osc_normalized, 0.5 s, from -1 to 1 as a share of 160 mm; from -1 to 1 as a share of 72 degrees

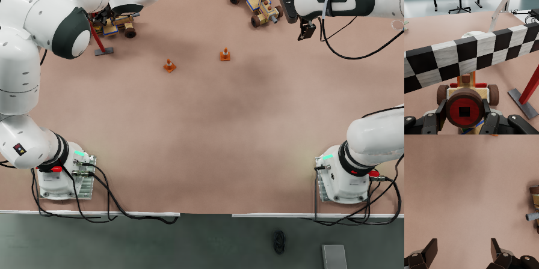R 466 -348 186, 0 0 -100, 97 24 0, 77. L 585 457 117, 17 80 -58, 98 -20 1, 52. Camera -264 -1 1123, 31 1 -95, 1 -100 0

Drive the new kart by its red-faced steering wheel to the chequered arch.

[0.000, 0.000, 0.000, 0.000, 0.000, 0.000, -0.74, 0.000, 0.002, 0.001, -0.002, -0.001, -0.001, -0.55]
